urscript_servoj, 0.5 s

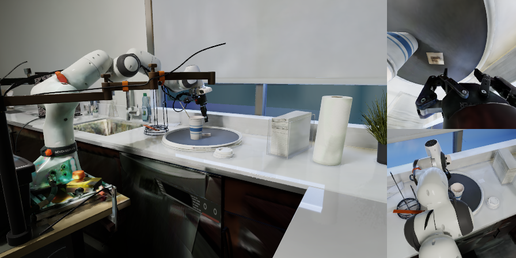R joints 3 57 -16 -56 2 123 46, 818 -130 90, 15 -21 -97, 79 61 -1, 79. Camera -407 -1067 395, 74 63 -23, 65 -76 -2
servoj([0.0462, 0.9870, -0.2788, -0.9844, 0.0392, 2.1465, 0.7958])
rq_move(16)

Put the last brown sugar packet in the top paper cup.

servoj([-0.0351, 0.9767, -0.2330, -0.9766, 0.1093, 2.0511, 0.6552])
rq_move(18)
